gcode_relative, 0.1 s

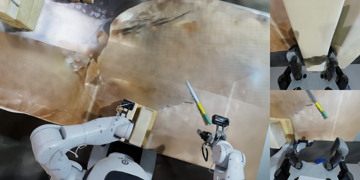R 370 -372 318, 26 0 -97, 0 -100 0, 116. L 300 63 180, 7 -1 -100, -8 -100 0, 82. Camera 412 31 1331, 6 2 -100, 28 -96 0

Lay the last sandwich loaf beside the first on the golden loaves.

T1 G91 G1 X0.0 Y0.0 Z0.0 A0.0 B0.0 C0.0 S116.8
T2 G91 G1 X-0.9 Y-0.6 Z-3.0 A-0.1 B0.2 C0.1 S78.8
